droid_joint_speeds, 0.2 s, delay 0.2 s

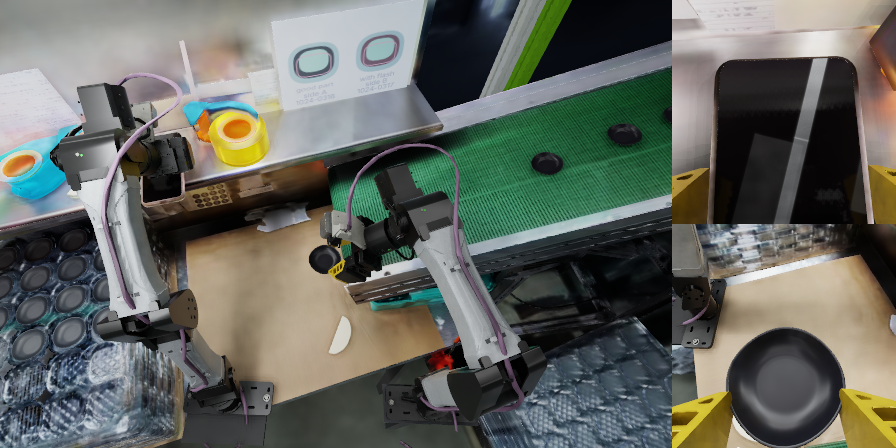R joints 22 83 92 -79 -48 -63, 220 -10 301, -6 78 -62, 100 7 -1, 55. L joints 16 103 140 -86 1 0, 379 335 392, 63 16 -76, 26 -97 1, 78. Camera -90 -33 927, 52 3 -85, 3 -100 -2

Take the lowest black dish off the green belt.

[0.00, 0.00, 0.00, 0.00, 0.00, 0.00, 0.49, 0.00, 0.00, 0.01, 0.00, 0.01, 0.00, 0.24]
